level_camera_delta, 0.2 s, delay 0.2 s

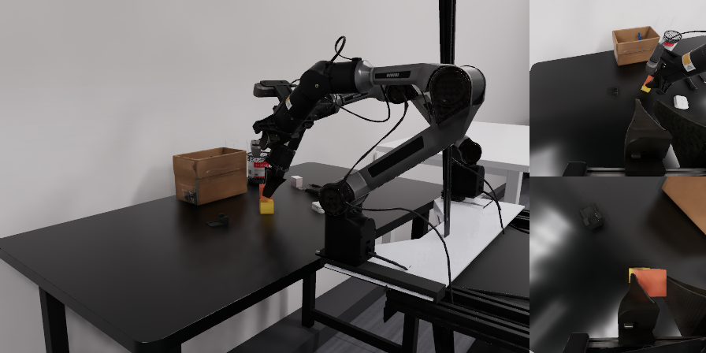R 8 334 1214, -38 92 -3, -8 0 100, 32. L 12 175 1046, -42 66 62, 83 0 56, 24. Camera 392, 0 24 97, 100 -1 0

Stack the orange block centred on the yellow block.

R501508500500499499468 L500500500500500500501
